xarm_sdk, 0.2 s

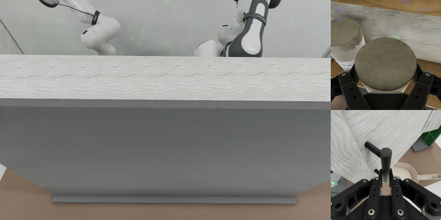R 374 -696 356, 26 71 -65, 94 -34 0, 16. L 731 187 286, 82 23 -52, 27 -96 -1, 77. Camera 1055 -30 879, -60 0 -80, -1 100 1
right.set_servo_cartesian([374.2, -695.5, 356.2, 179.6, -49.3, 70.7])
right.set_gripper_position(154)
left.set_servo_cartesian([731.0, 186.5, 285.8, -179.1, -58.7, 14.6])
left.set_gripper_position(747)

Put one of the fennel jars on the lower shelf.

right.set_servo_cartesian([379.2, -692.9, 358.1, 179.8, -49.9, 70.5])
right.set_gripper_position(5)
left.set_servo_cartesian([776.0, 181.7, 276.5, -179.5, -58.5, 14.7])
left.set_gripper_position(353)
